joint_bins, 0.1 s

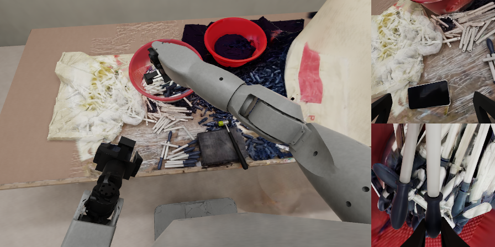R joints -51 -2 63 50 54 -24 74, 712 72 153, 25 -12 -96, 91 35 19, 17. L joints -40 26 -2 -137 -9 47 3, 358 252 238, 77 0 -63, -33 -85 -41, 89. Torso joints -300. Base. Head -6 66. Camera 165 55 841, 41 -4 -91, -10 -100 0

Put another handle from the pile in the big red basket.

129 129 128 127 128 127 127 7 128 128 128 128 128 128 128 253 128 128 128 128 128 128
